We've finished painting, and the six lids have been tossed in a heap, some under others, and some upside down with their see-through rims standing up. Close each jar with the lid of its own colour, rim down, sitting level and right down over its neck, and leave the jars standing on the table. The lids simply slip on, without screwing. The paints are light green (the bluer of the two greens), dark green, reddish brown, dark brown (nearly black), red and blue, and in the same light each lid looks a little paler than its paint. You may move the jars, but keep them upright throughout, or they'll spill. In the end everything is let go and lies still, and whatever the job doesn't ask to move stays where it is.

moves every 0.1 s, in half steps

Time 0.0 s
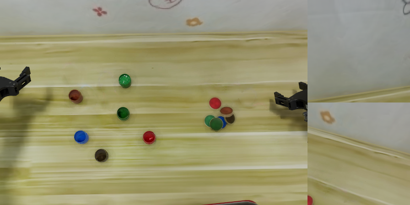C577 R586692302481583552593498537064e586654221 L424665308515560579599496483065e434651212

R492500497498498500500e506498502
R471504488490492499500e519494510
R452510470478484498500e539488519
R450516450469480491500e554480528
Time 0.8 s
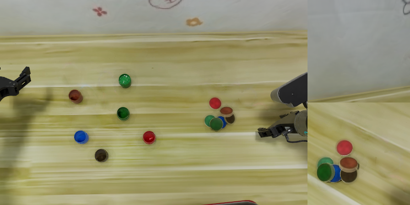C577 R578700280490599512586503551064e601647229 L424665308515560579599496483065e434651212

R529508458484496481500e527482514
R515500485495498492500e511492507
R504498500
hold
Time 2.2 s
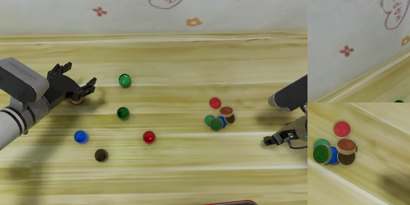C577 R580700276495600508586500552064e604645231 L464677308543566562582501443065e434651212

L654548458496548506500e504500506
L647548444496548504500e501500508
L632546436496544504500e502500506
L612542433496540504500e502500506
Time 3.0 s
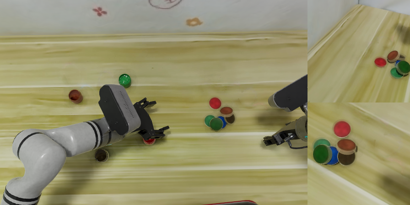C577 R580700276495600508586500552064e604645231 L506692286563571531545500411065e435651214

hold
hold
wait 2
L508502499502502502500e500498506
L536504501502508502500e502496526
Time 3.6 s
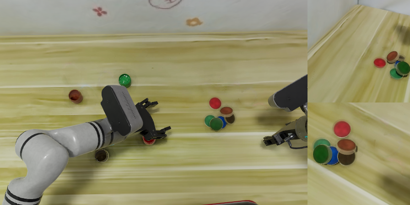C577 R580700276495600508586500552064e604645231 L508692286563571531544500410065e435650216

L568504503504516506500e506490553
L594508504509524511500e512484575
L609514497515530513500e519476588
L607520491517532517500e525468592
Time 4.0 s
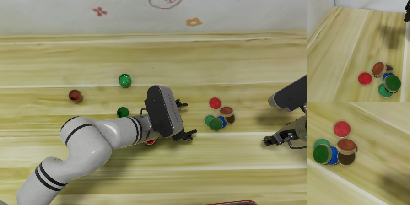C577 R580700276495600508586500552064e604645231 L526696285562575524528508404065e438647230

L597524488520534520500e534460595
L585528489526534520500e539454587
L567530491528532520500e542454576
L548526498527528518500e541456562
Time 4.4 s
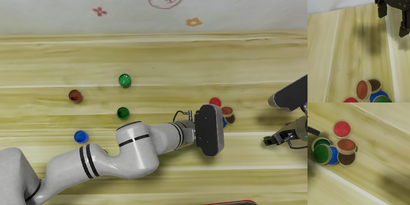C577 R580700276495600508586500552064e604645231 L542704282556580524504526404065e445638246

L532518501521522514500e532464545
L520508504513514507500e520478526
L510500503506506502500e509490511
hold
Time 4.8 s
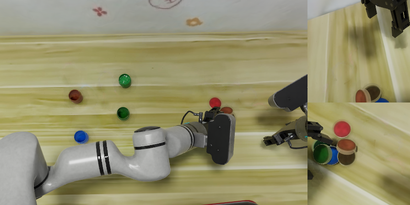C577 R580700276495600508586500552064e604645231 L545705282554580525495533406065e449634252

hold
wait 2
L500508504500500500493
L500518506500500500493
L500522506500500500486
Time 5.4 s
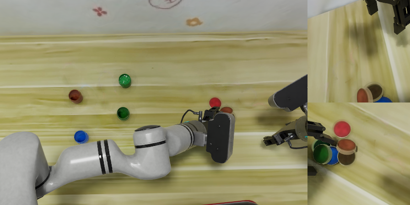C577 R580700276495600508586500552064e604645231 L545708284553580526494534406057e450634252

L502520504500500500487
L502514504500500500492e503488512
L502510502e503484514
L500502506500502500486
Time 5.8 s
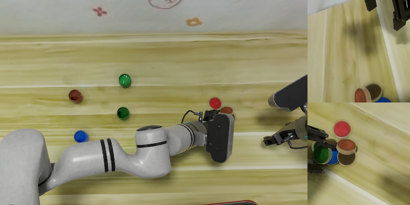C577 R580700276495600508586500552064e604645231 L546710284554580525494534406045e451633253

L498500504500500500493
L498498502500498500486
L498500500500500500486
L500500500500500500487
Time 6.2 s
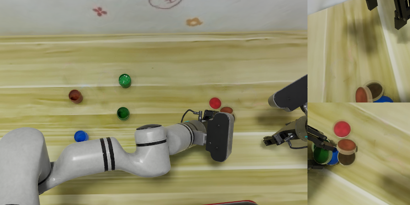C577 R580700276495600508586500552064e604645231 L545710284554581526494534406035e451632253

L500500500500500500488
L500500500500500500493
L500500500500500500493
L500496500500500500493
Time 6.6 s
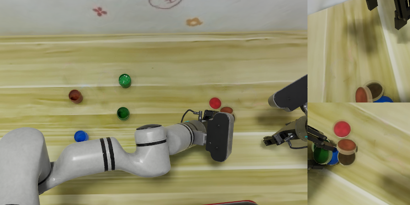C577 R580700276495600508586500552064e604645231 L545710284554581526494534406035e450632253

L500492500
L500468500
L498446502
L498462504
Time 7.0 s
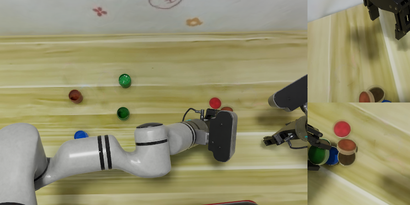C577 R580700276495600508586500552064e604645231 L546703284554580525494534406035e450630255

L498490504e497484512
Le499490508
hold
hold
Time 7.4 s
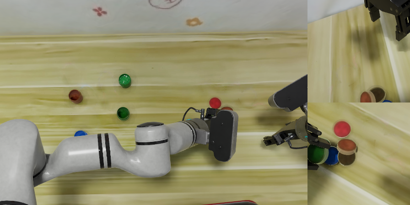C577 R580700276495600508586500552064e604645231 L546703284554581525494534406035e450628256

hold
L492500503498498498490e488502497
L469502508491492493490e467504491
L441504513483484489490e437508479
L412506519477474484490e413510463
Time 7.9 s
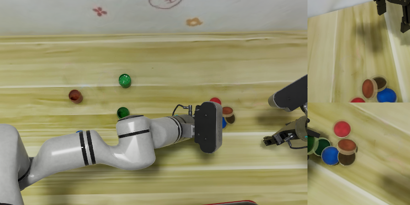C577 R580700276495600508586500552064e604645231 L538703286557579523502526404035e440629252

L390504519476468480490e394510445
L368502519476462478490e386506427
L354498518478458478490e385498408
L342498515482456478490e394488397
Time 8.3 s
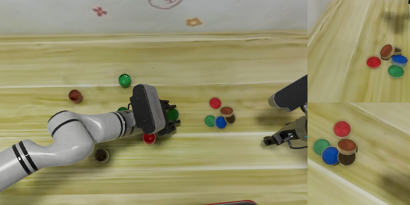C577 R580700276495600508586500552064e604645231 L512702290563573527530509405035e419629238

L343496507487454483490e407480390
L348496500491456487490e424472394
L368496491495466492490e443470407
L394498491494472496490e462472429
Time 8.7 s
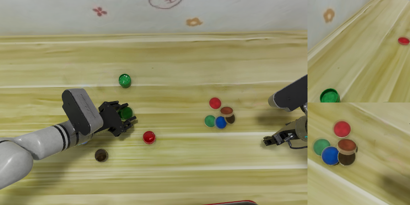C577 R580700276495600508586500552064e604645231 L484701290560569540554501416035e405625219

L437498491496482498490e479482456
L474500494498492500490e491492481
L496500498
hold
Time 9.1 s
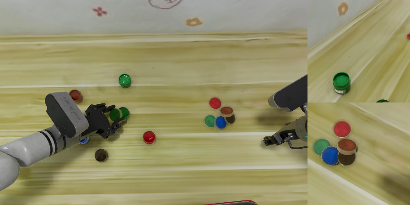C577 R580700276495600508586500552064e604645231 L478701289558570542559499420035e402623215

hold
hold
L509512507501498508505
L519524514501496516500
L519516512505502512500
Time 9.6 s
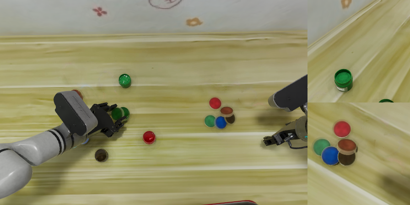C577 R580700276495600508586500552064e604645231 L480704291552573544562503421035e404625217

L510510505
L506508502
L508506505
L510504505496500504500
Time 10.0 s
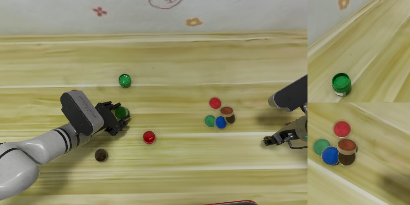C577 R580700276495600508586500552064e604645231 L481705292552574544561504421035e406627219

L509504507491500511500
L511502509486502521500
L513502507482504527500
L513502509482504529500
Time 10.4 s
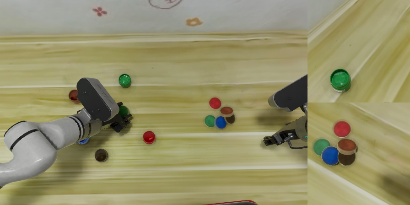C577 R580700276495600508586500552064e604645231 L482706293539586534561503421035e411627230

L513502509482504529500
L513504509480502528500
L513506507480502528500
L514504503489504515500
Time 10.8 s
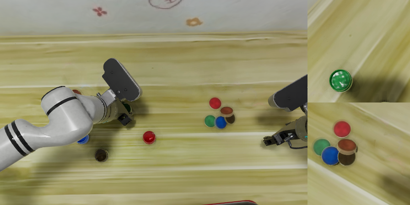C577 R580700276495600508586500552064e604645231 L484707295522595522560504420035e422624247

L512502501
L500504498500500500514
L500502498500500500512
L500502500500500500507
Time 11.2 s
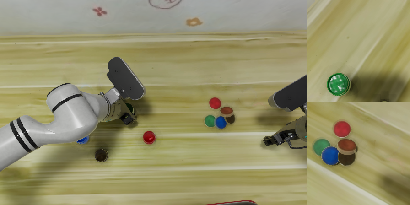C577 R580700276495600508586500552064e604645231 L485708295521595521559504420045e423623248

hold
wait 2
L500472498
L500442498
L500454504
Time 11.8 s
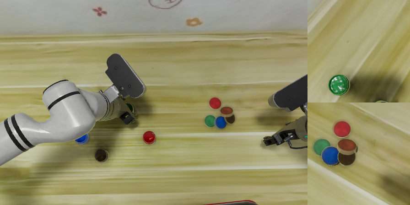C577 R580700276495600508586500552064e604645231 L485701294522595521559504420046e423621249

L496486502
hold
hold
hold
R489502509e499498510
